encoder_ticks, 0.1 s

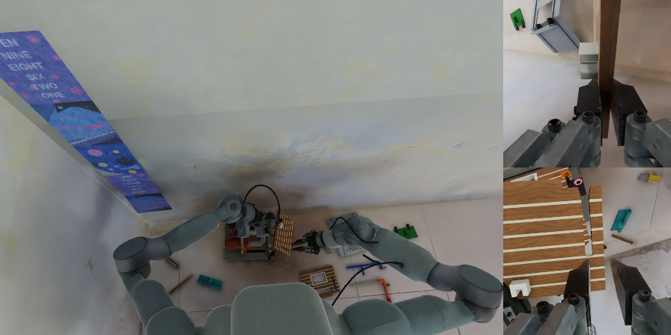R joints -24 16 -46 109 -139 12 39, 295 -140 269, 0 71 -70, -97 18 18, 19. L joints 11 -57 53 -88 49 -32 27, 414 -103 240, 1 -68 -74, 11 73 -67, 8. Camera 64 36 1572, 41 -3 -91, -8 -100 -1
1769,2226,1523,3287,462,2183,2497,19,2170,1396,2654,1043,2602,1679,2355,8

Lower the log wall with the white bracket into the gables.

1769,2226,1523,3287,462,2184,2497,18,2141,1399,2667,1002,2674,1664,2354,0
